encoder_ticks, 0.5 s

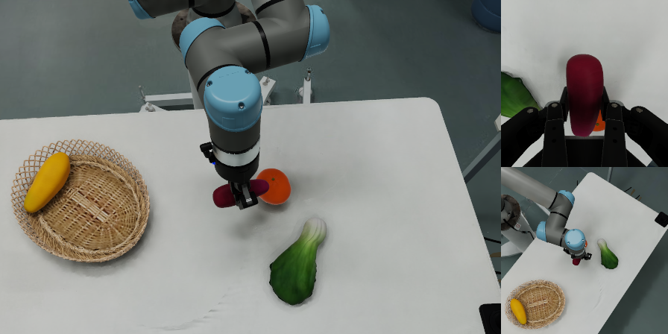R joints 134 -104 -105 -61 90 90, 485 280 117, 0 -1 -100, -73 -69 0, 38. Camera 809 438 887, -44 -18 -88, -39 92 1
3570,870,849,1356,3074,3073,38

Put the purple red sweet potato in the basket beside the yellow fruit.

3383,922,788,1361,3080,2892,22
